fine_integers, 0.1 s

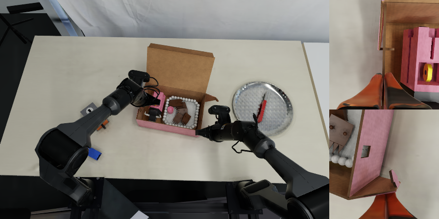R 214 -165 79, 19 30 -93, 6 -95 -29, 0. L 345 101 91, 26 -4 -96, -18 -98 -1, 3. Camera -5 -2 885, 37 1 -93, 2 -100 0
21422,-16534,7902,-28254,-482,-2912,0,34456,10149,9131,30832,-2759,4162,264

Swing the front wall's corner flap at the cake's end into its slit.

23901,-15977,8103,-28173,-322,-2963,0,34370,10101,8733,30869,-2737,4020,0
